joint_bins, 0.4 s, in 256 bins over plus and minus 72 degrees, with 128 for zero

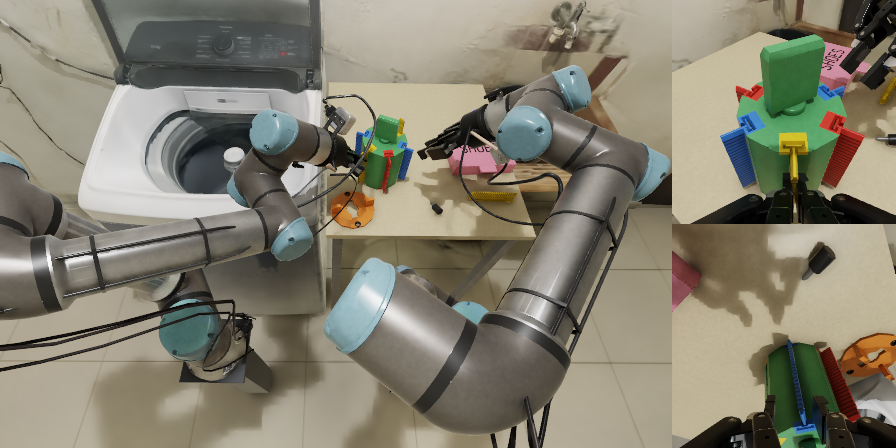R joints 52 -119 114 -78 -52 -92, 389 -224 1018, 30 55 -78, -81 58 10, 37. L joints 29 -106 128 -157 -85 -185, 382 -68 982, 42 -57 -70, -81 -59 0, 6. Camera -184 3 1611, 52 -1 -85, 0 -100 2

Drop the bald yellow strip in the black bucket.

152 143 107 124 105 200 106 128 128 128 128 128 128 0
